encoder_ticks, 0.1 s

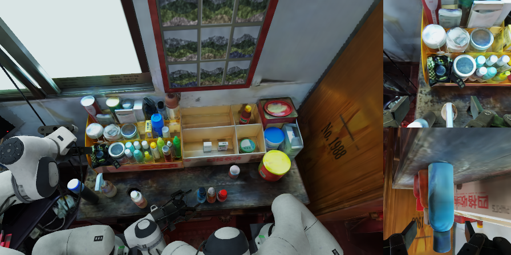R joints -61 -56 141 -101 -15 85 -39, 202 -27 105, 51 -84 -21, 86 52 0, 73. L joints 5 -64 5 -163 1 124 7, 344 442 387, 45 -1 -89, 1 -100 1, 88. Camera -93 -8 1179, 55 -2 -83, -7 -100 -2
1359,1407,3657,895,1879,3013,1607,73,2102,1315,2106,194,2061,3462,2129,88

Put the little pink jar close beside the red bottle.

1400,1560,3599,770,1868,3085,1581,73,2102,1315,2106,194,2061,3462,2129,88
